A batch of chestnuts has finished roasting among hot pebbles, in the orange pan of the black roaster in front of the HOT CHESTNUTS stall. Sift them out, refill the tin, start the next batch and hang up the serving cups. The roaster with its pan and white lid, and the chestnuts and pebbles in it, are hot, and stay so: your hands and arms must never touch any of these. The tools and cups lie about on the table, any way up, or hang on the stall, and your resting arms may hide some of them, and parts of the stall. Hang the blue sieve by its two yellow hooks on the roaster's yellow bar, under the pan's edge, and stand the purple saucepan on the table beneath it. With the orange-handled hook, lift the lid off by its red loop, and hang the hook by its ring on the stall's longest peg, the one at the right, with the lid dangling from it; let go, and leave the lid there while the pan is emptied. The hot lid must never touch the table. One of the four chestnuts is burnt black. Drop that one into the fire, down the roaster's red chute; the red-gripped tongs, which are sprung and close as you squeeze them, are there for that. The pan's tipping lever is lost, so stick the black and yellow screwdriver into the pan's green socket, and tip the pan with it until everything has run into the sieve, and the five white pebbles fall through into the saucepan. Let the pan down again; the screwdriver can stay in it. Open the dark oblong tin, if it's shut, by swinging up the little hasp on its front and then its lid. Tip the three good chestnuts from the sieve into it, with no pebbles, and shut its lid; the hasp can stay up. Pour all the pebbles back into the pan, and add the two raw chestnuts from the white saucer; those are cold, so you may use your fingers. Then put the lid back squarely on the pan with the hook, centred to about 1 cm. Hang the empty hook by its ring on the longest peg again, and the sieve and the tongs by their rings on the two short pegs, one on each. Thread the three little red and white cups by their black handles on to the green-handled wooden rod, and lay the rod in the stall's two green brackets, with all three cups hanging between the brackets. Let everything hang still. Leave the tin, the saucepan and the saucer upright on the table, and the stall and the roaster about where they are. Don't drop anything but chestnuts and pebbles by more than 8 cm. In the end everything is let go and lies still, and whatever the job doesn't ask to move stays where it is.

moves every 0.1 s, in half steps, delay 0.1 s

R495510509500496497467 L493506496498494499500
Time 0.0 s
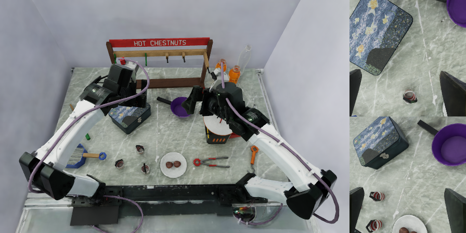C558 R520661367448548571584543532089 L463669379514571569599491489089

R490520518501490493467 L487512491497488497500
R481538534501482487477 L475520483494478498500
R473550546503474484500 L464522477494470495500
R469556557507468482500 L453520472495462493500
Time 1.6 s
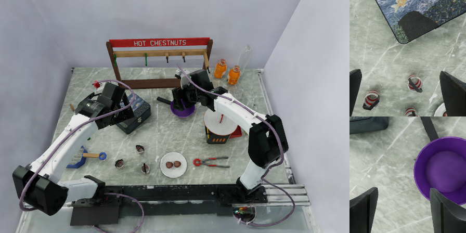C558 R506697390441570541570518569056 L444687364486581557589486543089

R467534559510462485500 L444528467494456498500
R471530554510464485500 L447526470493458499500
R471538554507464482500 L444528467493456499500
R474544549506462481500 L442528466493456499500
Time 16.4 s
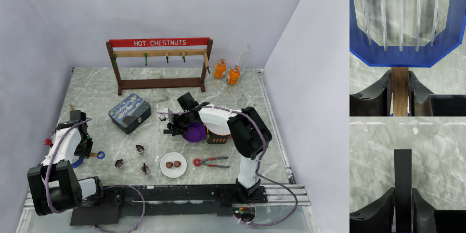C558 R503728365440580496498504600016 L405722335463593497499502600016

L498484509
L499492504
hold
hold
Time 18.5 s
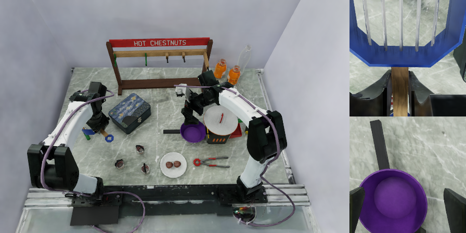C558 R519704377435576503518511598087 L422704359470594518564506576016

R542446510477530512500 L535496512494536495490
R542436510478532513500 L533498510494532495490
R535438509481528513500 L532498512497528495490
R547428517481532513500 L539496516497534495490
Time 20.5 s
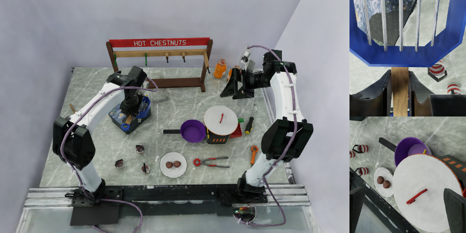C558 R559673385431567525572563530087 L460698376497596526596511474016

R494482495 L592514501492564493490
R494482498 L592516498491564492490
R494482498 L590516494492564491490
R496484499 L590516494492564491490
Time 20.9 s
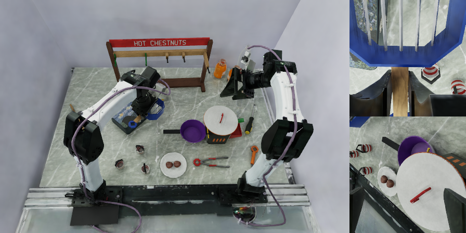C558 R558672385430567525571564528087 L472699377504597523584510447016

R498492499 L590516491492564491490
L590516488492564491490
L590518485492564491490
L588518481492566491490
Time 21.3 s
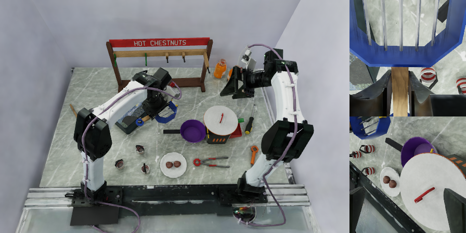C558 R558670384429566525570565529087 L483701377510598519566508425016

L589518480492566491490
L587518480492564491490
L568516483492548491490
L560516480492544491490
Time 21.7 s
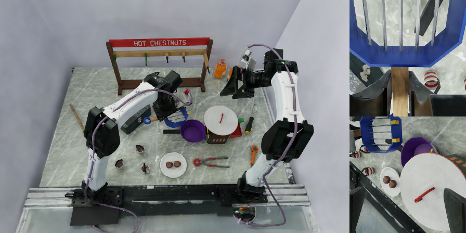C558 R558670384429566525570565529087 L494703376516598514543506410016

L552516479491538492490
L554514481494536492490
L555514479492534491490
L545514478491526492490
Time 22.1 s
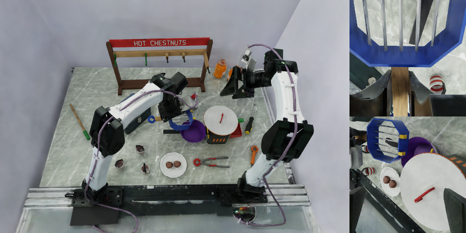C558 R558670384429566525570565529087 L500704375518598511528506404016

L541512480491524492490
L540512482492522491490
L541512480492522491490
L544514477491522492490
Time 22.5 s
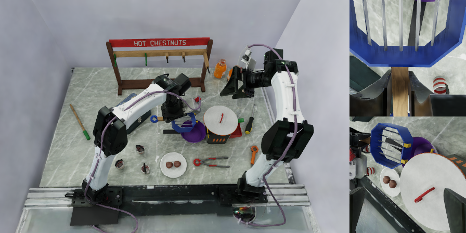C558 R558670384429566525570565529087 L502705374518598509520505402016

L542512479491522492490
L537512479491516492490
L528512480491512492490
L524510481491508492490
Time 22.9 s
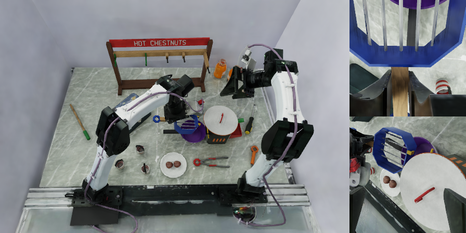C558 R558670384429566525570565529087 L505705373519598508513505401016

L526508483491508492490
L524510481491508492490
L522508484492506493490
L516506488494504495490
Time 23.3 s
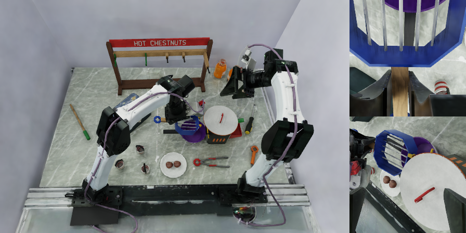C558 R558670384429566525570565529087 L507706372521598505511503401016

L510504495
L504502501
hold
L500500506
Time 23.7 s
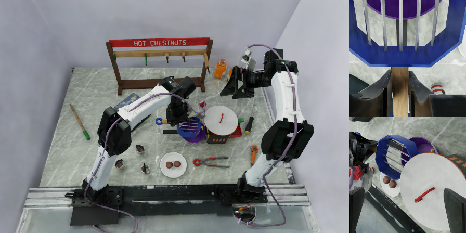C558 R558670384429566525570565529087 L508707370522597502510500400016

L500498506
L500496506
L500496506
L499498504
hold
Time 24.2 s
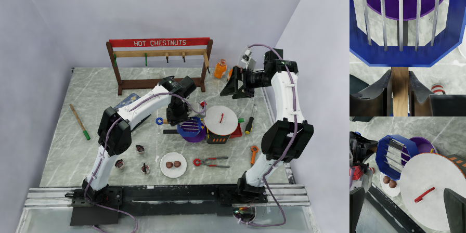C558 R558670384429566525570565529087 L509706371523597502510500400016

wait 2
L510502501
L520502501501500498490
L530502502
L533502499500500497490
L534502498
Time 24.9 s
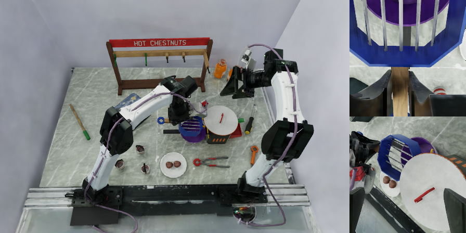C558 R558670384429566525570565529087 L511707372524597503509501400016

L529502494
L519510493
L508516491494496500490
L499522489494496500490
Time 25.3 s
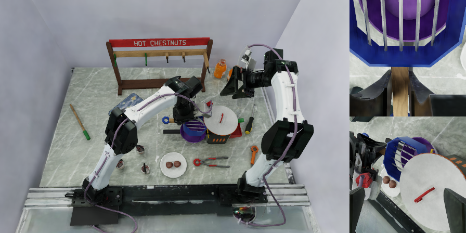C558 R558670384429566525570565529087 L516707372525597504508502400016

L498526490496496499490
L499530492495496493490
L499526492496496486490
L502514494499498480490
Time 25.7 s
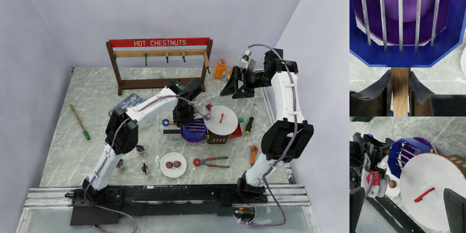C558 R558670384429566525570565529087 L516712372525597502508500400016

L504512493500498479490
L504506493499500483490
L504506493499500483490
L502508494499500483490
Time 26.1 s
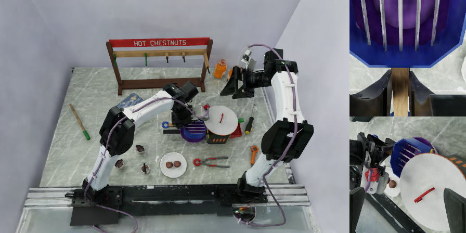C558 R558670384429566525570565529087 L516714372532595503509500400016

L502506494499500486490
L504502493499500489490
L504498493499500492490
L504498493498500493490
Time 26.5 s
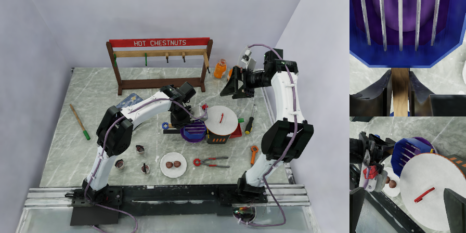C558 R558670384429566525570565529087 L515715372536593503509499400016

L504498493500500494490
L504496493500500494490
L504496493
L504496495
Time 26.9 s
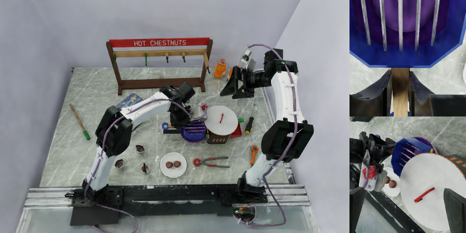C558 R558670384429566525570565529087 L515716371537593503509500400016

L503494497
L500494497
L501494496
L503494497
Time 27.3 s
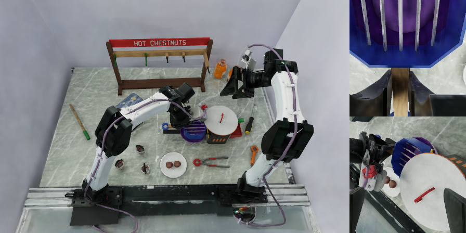C558 R558670384429566525570565529087 L515716371537593503509500400016

L503494497
L501494498
R505508488495502496467 L501494498498500499524
R511516475492504491467 L503494497498500499524
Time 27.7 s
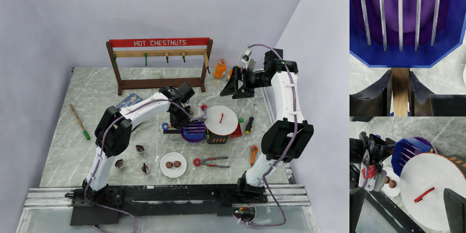C558 R558670384429566525571565529083 L515716371538593503509500400016

R521526460489508485476 L500478497498500499523
R529526451487510481500 L492462503
R542530446486512477500 L486436507
R554536447484516473500 L483414507505498504500
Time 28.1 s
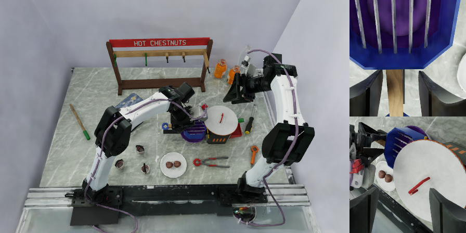C558 R560675380434571523575562524055 L517714370540592500508497400039

R566546443481518470500 L482408505505500504540
R573550444479518469500 L476414500505500504540
R569542449482516471500 L472434499502500507537
R572540451484516470500 L475444502506504502510
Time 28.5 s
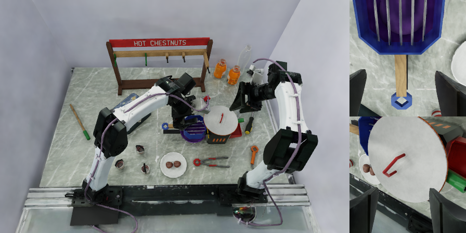C558 R568681373446581523584553511055 L518700371544590503508499400080

R573542450482516469500 L479446509513508498506
R570540453484516470500 L482450511517510493500
R572544454482518469500 L490438515523514486500
R573550455482518469500 L496434520526518480500
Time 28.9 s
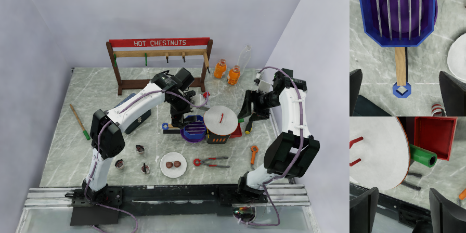C558 R578688367460589521591542499055 L517691370548587504505502400088

R563544465487516473500 L497452521523516483500
R555546471487516475500 L505454525526518480500
R548546475488516477500 L508452528527520478500
R545558470484518478500 L510446528529522475500
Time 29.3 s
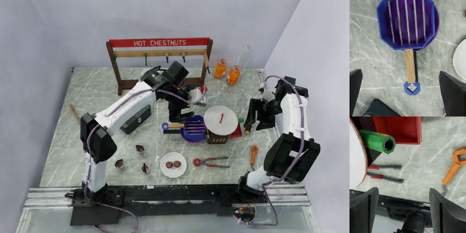C558 R586696361472595516595530489055 L518680370560580508498511401088

R544568464482522479500 L512436529532520472500
R539558470485522481500 L509450526530516478500
R540558466485522481500 L509454526528516480500
R542556465484522478500 L512460526527514481500
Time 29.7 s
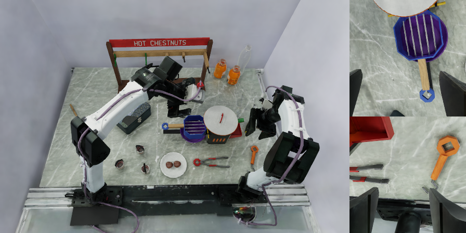C558 R591707356480598508595521479055 L520670371572569510491524403088

R545564454480522477500 L512462529526514480500
R536546468486518483500 L506476529519510487500
R536542468486516483500 L509462529524512481500
R538540469486516483500 L509454529527514478500
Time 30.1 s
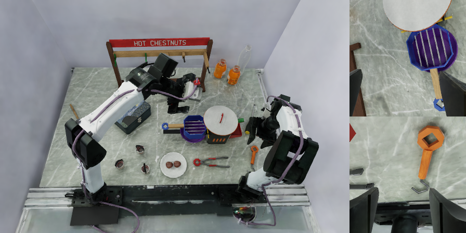C558 R595716350487599501594512470055 L521663371580559510487532406088

R532536469485514484500 L509456526526512480500
R523524477489510488500 L507454525526512480500
R516512490494506492500 L510460525523510483500
R511508494494504495500 L509468526522508484500
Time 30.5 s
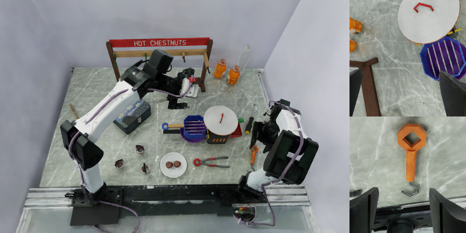C558 R598720347493600498593506465055 L523655372587549509485542411088

R508504494494504498500 L506476527519506487500
R505504491494504498500 L503484527516504490500
R505504491494504498500 L502488525514502493500
R504504493494504498500 L500492524512500495500
